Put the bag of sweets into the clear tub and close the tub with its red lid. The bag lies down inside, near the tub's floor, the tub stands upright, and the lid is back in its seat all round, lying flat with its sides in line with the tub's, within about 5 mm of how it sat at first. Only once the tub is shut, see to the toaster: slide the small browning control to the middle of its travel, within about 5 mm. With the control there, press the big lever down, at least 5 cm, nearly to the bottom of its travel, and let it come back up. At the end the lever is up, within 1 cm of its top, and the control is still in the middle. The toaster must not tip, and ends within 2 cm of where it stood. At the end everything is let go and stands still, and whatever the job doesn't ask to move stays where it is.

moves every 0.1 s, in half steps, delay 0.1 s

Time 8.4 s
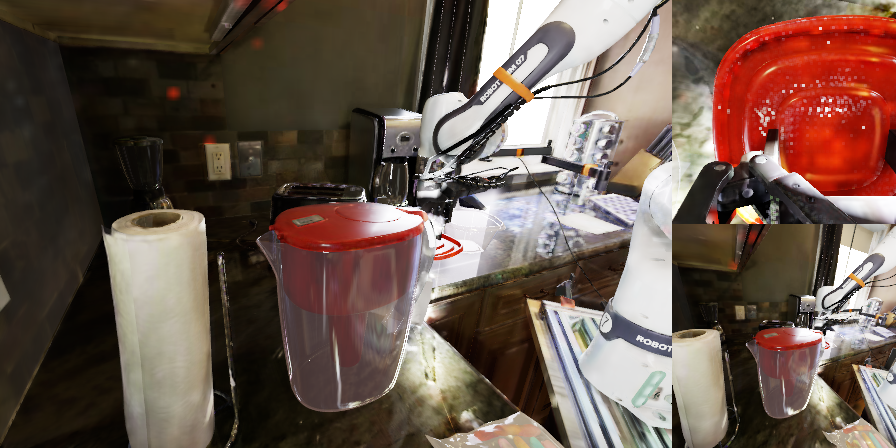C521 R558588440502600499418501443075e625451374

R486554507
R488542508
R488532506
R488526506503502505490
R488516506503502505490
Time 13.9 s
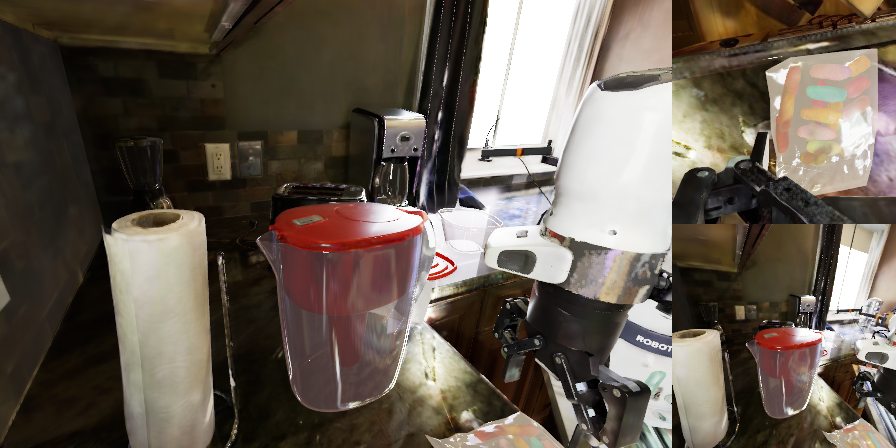C521 R558583319499600499525499403088e648452363

R495500497
R496500499
hold
hold
hold
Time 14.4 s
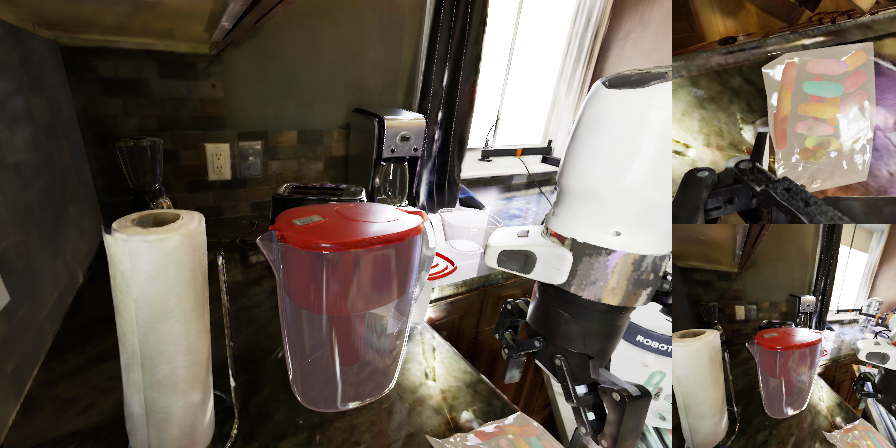C521 R558583318499600500522500403088e647452362

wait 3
R500512500
R496524499502498498500
R494546499
R488564497502496498500
R488570499
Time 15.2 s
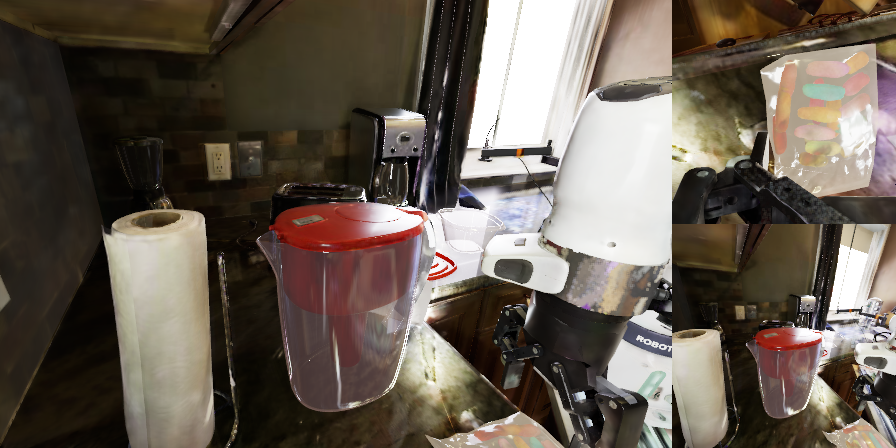C521 R558586318500600500523500403088e644452361

R490572500
R492560500
R494548501
R496528501
R496514501
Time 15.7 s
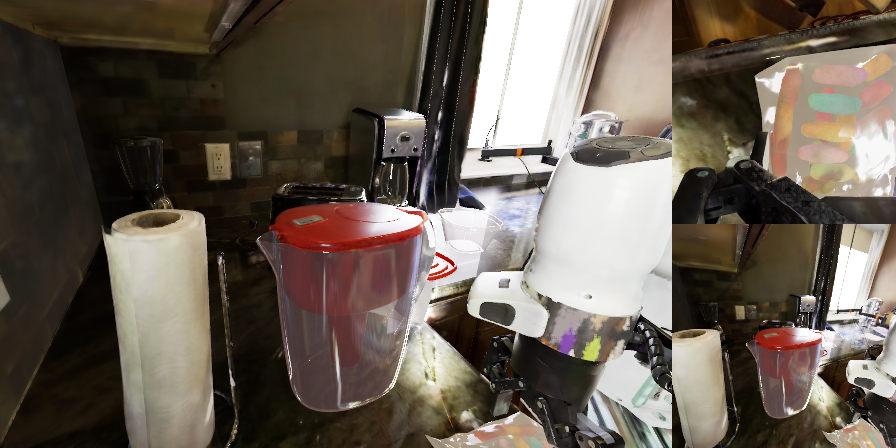C521 R557597318502600500523500403088e631451357

R494504501
R494500501
R493500503
R495502503
R499502504
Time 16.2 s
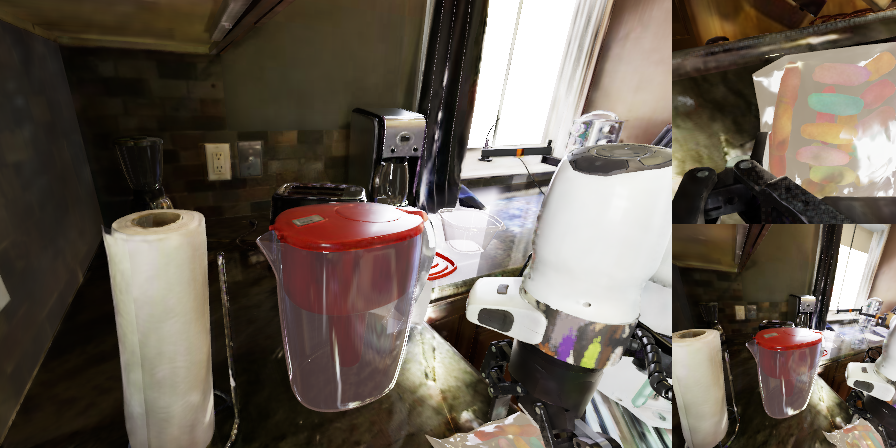C521 R556598317501600501524500403088e629451357

hold
hold
hold
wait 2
R502500502500500500460
R502500502500500500460
